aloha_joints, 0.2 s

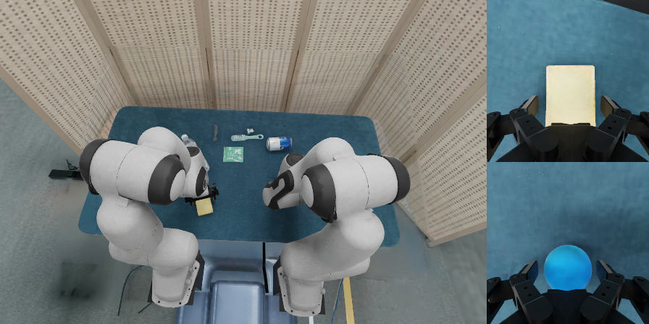R joints 7 2 6 -168 -2 171 59, 318 -174 35, 0 0 -100, -100 -1 0, 80. L joints -2 1 -13 -169 -18 159 119, 269 176 26, -19 -7 -98, -32 95 0, 85. Camera -158 -3 1159, 49 1 -87, 6 -100 2
[-0.037, 0.024, -0.222, -2.941, -0.307, 2.777, 2.072, 1.00, 0.120, 0.043, 0.108, -2.941, -0.029, 2.986, 1.037, 0.94]

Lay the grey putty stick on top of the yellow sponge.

[-0.026, -0.238, -0.217, -2.933, -0.267, 2.505, 2.049, 1.00, 0.125, -0.125, 0.124, -2.959, 0.050, 2.833, 0.981, 0.99]
